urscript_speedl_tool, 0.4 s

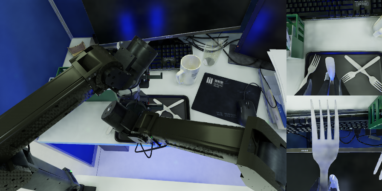R -66 561 333, 5 42 91, -100 -1 6, 8. L -69 470 334, 4 82 58, 100 1 -7, 31. Camera 723, -8 87 49, 100 9 0

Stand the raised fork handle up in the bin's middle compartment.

speedl(in_tool([-0.004, 0.015, 0.004, 0.00, 0.00, 0.00]), a=5) # right
rq_move(255) # right
speedl(in_tool([0.000, 0.000, 0.000, 0.00, 0.00, 0.00]), a=5) # left
rq_move(164) # left
